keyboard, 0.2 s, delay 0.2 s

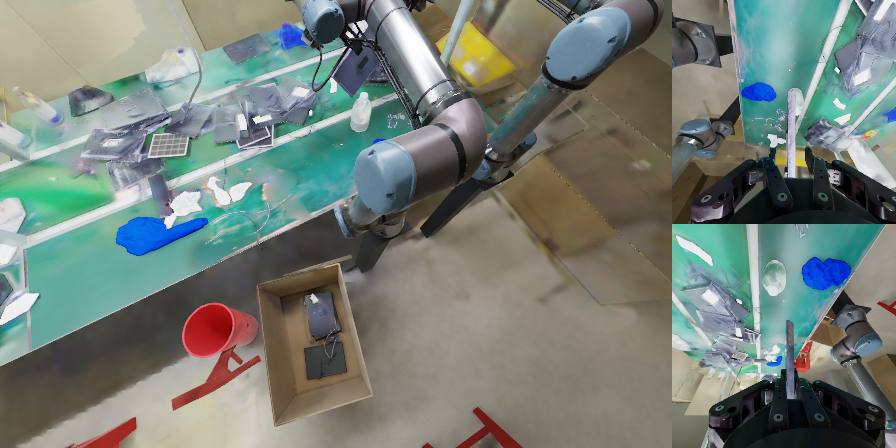R 137 516 861, -62 62 -48, 61 0 -79, 12. L 52 502 793, 49 79 37, -61 0 79, 49. Camera 1728, 0 93 38, 100 0 0

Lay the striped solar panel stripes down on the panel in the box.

R> x12 L> a3 r4 s2 x1
